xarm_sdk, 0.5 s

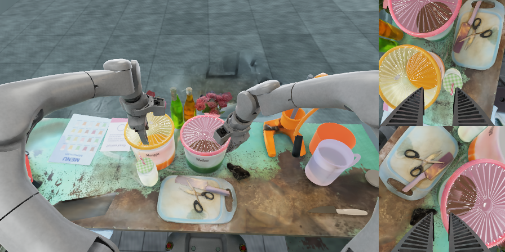R 552 -61 241, 19 14 -97, 80 55 24, 30. L 547 261 320, 15 2 -99, -98 -12 -15, 59. Camera -30 49 1036, 66 4 -75, 3 -100 -3
right.set_servo_cartesian([551.7, -60.5, 240.9, 166.3, -0.6, 125.0])
right.set_gripper_position(210)
left.set_servo_cartesian([546.9, 260.7, 320.5, -171.4, 0.0, -83.1])
left.set_gripper_position(418)

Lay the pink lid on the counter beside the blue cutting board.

right.set_servo_cartesian([552.8, -46.6, 237.7, 165.9, -0.2, 125.7])
right.set_gripper_position(208)
left.set_servo_cartesian([546.9, 260.7, 320.5, -171.4, -0.1, -83.1])
left.set_gripper_position(426)
